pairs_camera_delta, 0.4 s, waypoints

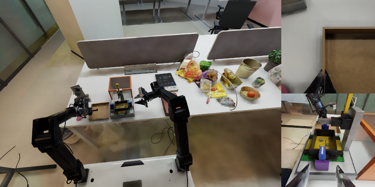R -36 54 886, -93 30 19, -11 -76 63, 41. L -419 153 941, -3 17 98, 99 -11 5, 4. Camera 831, -3 -64 -77

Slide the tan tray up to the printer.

R: position x=+0 y=+0 z=+0 rotation rx=+0.0 ry=+0.1 rz=+0.0 grip=-1 | L: position x=+11 y=+0 z=+0 rotation rx=+0.3 ry=+0.2 rz=+0.4 grip=-4
